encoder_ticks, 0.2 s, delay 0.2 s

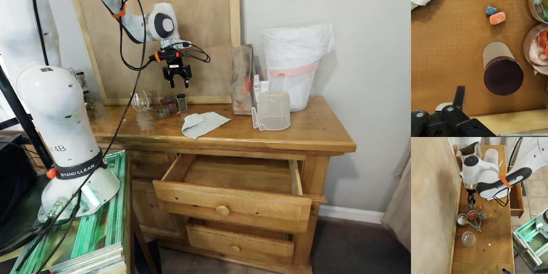R joints 28 6 18 -125 -5 133 3, 393 397 126, 4 4 -100, -73 68 0, 76. Camera 218 -586 349, 24 86 -46, 94 -32 -11
2367,2115,2249,625,1996,3565,2077,76

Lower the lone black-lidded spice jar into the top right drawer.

2376,2169,2238,584,1963,3668,2105,75
